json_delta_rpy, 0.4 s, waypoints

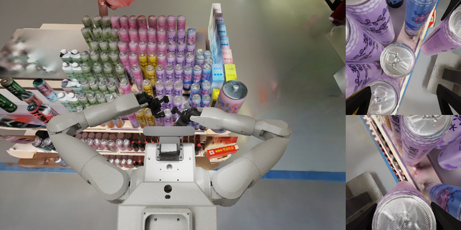R 462 -39 230, 22 40 -89, 87 -50 -1, 61. L 520 80 275, 15 -45 -88, -94 -33 2, 79. Camera -120 -24 1324, 50 2 -86, 2 -100 -2

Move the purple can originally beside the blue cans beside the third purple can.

{"right": {"position": {"x": 64.7, "y": 20.3, "z": -1.0}, "rotation": {"roll": -0.1, "pitch": -0.3, "yaw": 0.2}, "grip": 0.22}, "left": {"position": {"x": -27.8, "y": 76.2, "z": 15.6}, "rotation": {"roll": 0.0, "pitch": -0.4, "yaw": 0.5}, "grip": 1.00}}
